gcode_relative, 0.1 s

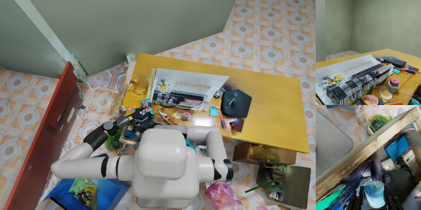R 231 130 91, 12 33 -94, 74 61 30, 36. L 370 118 255, 52 -84 -14, -83 -54 14, 38. Camera -24 19 1289, 39 2 -92, 2 -100 -2

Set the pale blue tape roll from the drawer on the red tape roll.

T1 G91 G1 X4.6 Y-15.2 Z19.5 A5.3 B3.3 C-3.0 S22.8
T2 G91 G1 X0.0 Y0.0 Z0.0 A0.0 B0.0 C0.0 S19.3
